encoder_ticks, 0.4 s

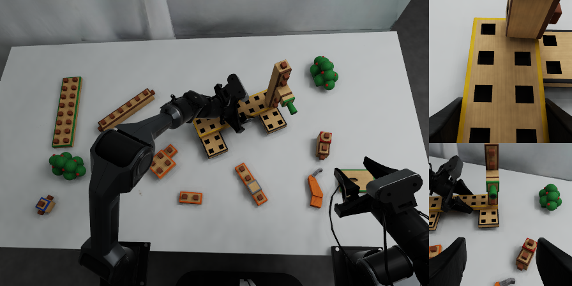R joints 20 20 -24 0 34 0, 180 -233 260, 84 33 -44, 35 -94 -4, 60. L joints -26 129 -82 -71 26 101, 438 -21 38, 28 -64 -71, -91 -41 0, 63. Camera -2 -2 869, 37 8 -93, 2 -100 -8
2278,2279,1775,2048,2438,2050,60,1750,3520,1120,1241,2349,3197,63

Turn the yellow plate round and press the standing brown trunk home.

2278,2279,1775,2048,2438,2050,60,1749,3541,1123,1192,2346,3252,22
